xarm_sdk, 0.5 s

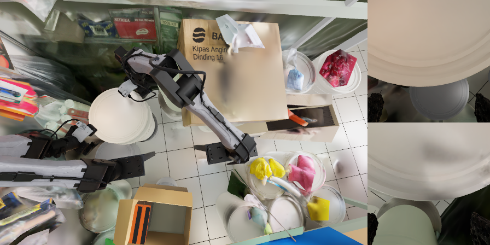R 363 145 -138, -13 24 -96, 78 62 5, 84. L 156 392 -140, 24 -27 -93, -78 -63 -2, 84. Camera 57 1 564, 15 -10 -98, -15 -99 7
right.set_servo_cartesian([362.9, 145.1, -138.3, 177.2, -15.6, 129.3])
right.set_gripper_position(762)
left.set_servo_cartesian([156.3, 391.7, -140.4, -178.6, -21.3, -51.6])
left.set_gripper_position(759)

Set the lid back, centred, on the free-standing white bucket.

right.set_servo_cartesian([351.2, 133.1, -146.1, 180.8, -15.6, 128.8])
right.set_gripper_position(766)
left.set_servo_cartesian([153.5, 386.6, -139.9, -180.2, -22.1, -51.0])
left.set_gripper_position(766)
